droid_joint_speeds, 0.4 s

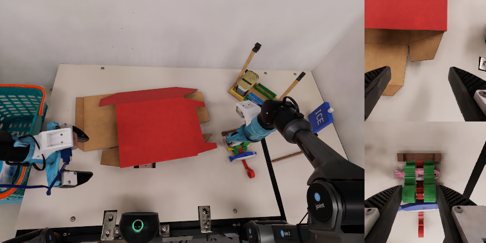R joints -3 89 -52 2 52 -17, 283 -289 41, 10 2 -99, 24 -97 1, 54. L joints 15 75 -39 -42 66 117, 221 200 89, 16 -59 -79, -98 -19 -5, 92. Camera 2 -1 711, 47 -12 -88, -5 -99 10

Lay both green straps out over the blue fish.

[-0.03, -0.16, 0.05, 0.07, 0.04, -0.06, 0.58, 0.00, 0.00, 0.00, 0.00, 0.00, 0.00, 0.00]
